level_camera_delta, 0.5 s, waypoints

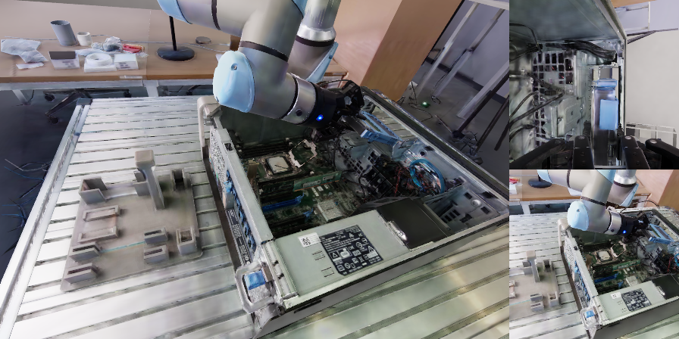R 254 250 413, 88 34 32, 32 -94 11, 26. Camera 416, 9 72 69, 99 -12 0

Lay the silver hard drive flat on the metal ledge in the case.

R503505501500500500525
